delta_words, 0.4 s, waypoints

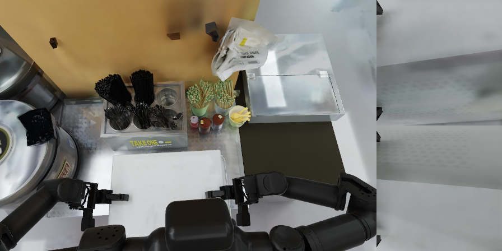R 93 1128 137, -59 81 -1, -80 -59 -9, 107. L -302 1127 125, 59 81 2, -81 59 4, 107. Camera 1297, -1 93 38, 100 2 0

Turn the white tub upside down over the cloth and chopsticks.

R left 24 up 2 near 2 tipnear 2 ccw 1 tipleft 2 close 1 L left 1 away 2 tipnear 1 tipright 3
